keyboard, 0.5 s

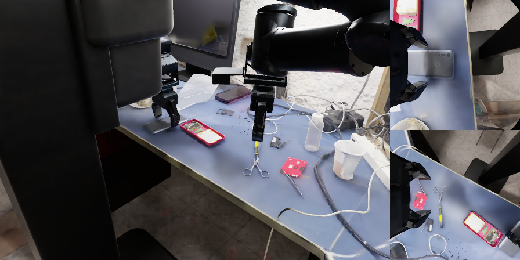R 168 395 665, 0 100 0, 25 0 97, 80. L -104 511 927, 0 100 0, -65 0 76, 91. Camera 516, 0 51 86, 100 0 0

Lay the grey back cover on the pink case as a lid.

R> x1 L> d1 r1 w1 x22
